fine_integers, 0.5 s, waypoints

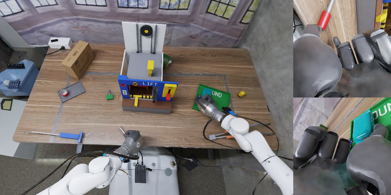R 573 -357 41, 89 -36 -30, -36 -93 5, 63, tips -62 -122 240, -59 -198 240, -21 -141 139, -5 -146 136, 10 -156 126. L 314 84 56, 49 37 -79, 61 -79 1, 38, tips -48 139 229, -48 187 228, -19 147 133, 2 149 132, 19 156 121. Camera 150 12 880, 44 -1 -90, 1 -100 2
57329,-35684,4087,23131,-3909,16832,6314,-6160,-12199,24021,-5877,-19804,23994,-2117,-14133,13867,-544,-14610,13602,964,-15551,12609,31397,8396,5590,-26436,-8973,-9158,3786,-4827,13916,22877,-4812,18725,22816,-1882,14721,13284,248,14858,13226,1857,15636,12127

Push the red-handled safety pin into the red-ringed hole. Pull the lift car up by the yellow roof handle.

54126,-27075,21040,24909,-3247,17749,6579,-6157,-12206,24022,-5875,-19798,23995,-2117,-14134,13867,-544,-14610,13602,964,-15551,12609,31386,8384,5589,-26439,-8975,-9150,4000,-4807,13963,22864,-4790,18664,22801,-1882,14721,13284,249,14857,13227,1857,15636,12127
